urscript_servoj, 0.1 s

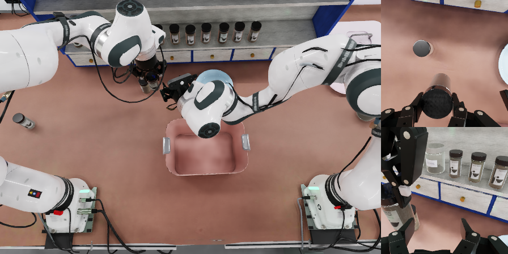R joints 19 37 49 -111 -120 128 122, 431 101 188, 79 38 -48, 42 -91 -2, 72. L joints -16 4 -24 -123 3 128 -51, 429 179 221, 2 -1 -100, 15 -99 1, 45. Camera -88 27 1045, 35 0 -94, -1 -100 -1
servoj([0.3283, 0.6482, 0.8523, -1.9373, -2.0910, 2.2412, 2.1322]) # right
rq_move(50) # right
servoj([-0.2867, 0.0784, -0.4103, -2.1510, 0.0597, 2.2302, -0.8861]) # left
rq_move(126) # left

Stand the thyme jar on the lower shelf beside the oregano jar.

servoj([0.3688, 0.6736, 0.8601, -1.8944, -2.0294, 2.2047, 2.0690]) # right
rq_move(49) # right
servoj([-0.2912, 0.1567, -0.4004, -2.0349, 0.0802, 2.1603, -1.0226]) # left
rq_move(241) # left
